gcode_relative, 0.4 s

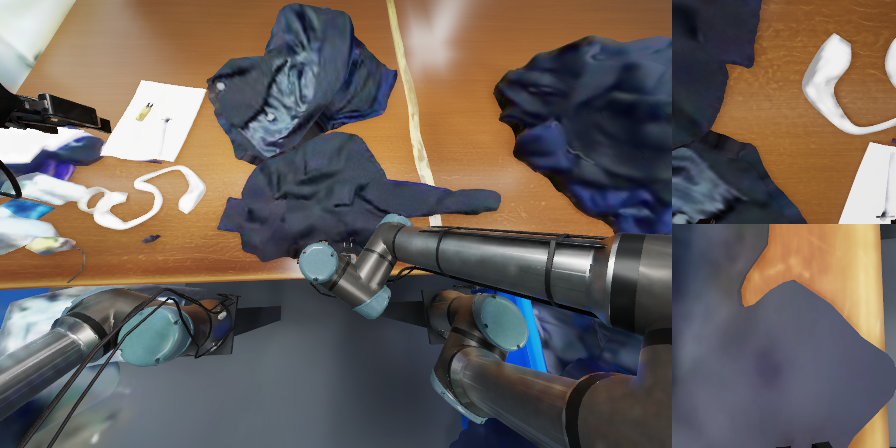R 180 21 25, 17 -2 -98, -98 5 -17, 12. L 364 442 422, 48 -1 -88, 0 100 -2, 88. Camera 51 7 744, 34 -4 -94, -4 -100 3

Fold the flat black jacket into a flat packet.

T1 G91 G1 X29.9 Y-1.8 Z65.7 A1.2 B15.2 C0.3 S0.2
